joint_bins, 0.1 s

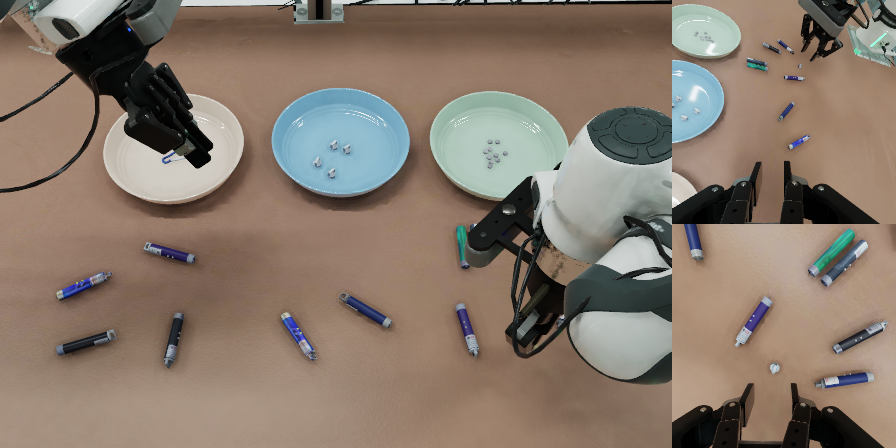R joints 25 11 10 -144 -5 155 -4, 366 -248 60, 0 0 -100, 70 -71 0, 40. L joints 20 33 -50 -105 -17 126 68, 519 138 212, -28 -58 -77, -94 0 34, 25. Camera -8 -2 854, 55 -1 -83, -1 -100 1

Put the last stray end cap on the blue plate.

128 130 128 129 127 129 129 114 128 128 128 128 128 128 128 73
